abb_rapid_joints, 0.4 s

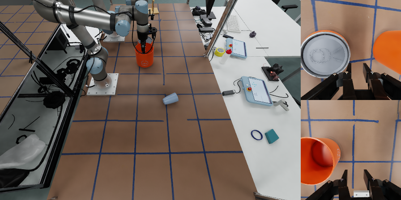R joints 90 -106 116 -100 -90 -1, 371 -242 257, 0 0 -100, 1 -100 0, 36. L joints -91 -81 -130 -59 71 -2, 368 146 156, 0 -32 -95, 0 -95 32, 27. Camera 418 -1071 911, 0 50 -87, 100 -1 0
T_ROB_R: MoveAbsJ [90.1,-106.2,116.1,-100.1,-90.2,-0.8], vmax, fine, tool0;
T_ROB_R: g_MoveTo 36.4;
T_ROB_L: MoveAbsJ [-91.3,-80.8,-129.7,-59.1,71.5,-2.4], vmax, fine, tool0;
T_ROB_L: g_MoveTo 27.2;

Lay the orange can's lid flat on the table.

T_ROB_L: MoveAbsJ [-91.2,-80.6,-129.6,-59.3,71.4,-2.4], vmax, fine, tool0;
T_ROB_L: g_MoveTo 27.4;
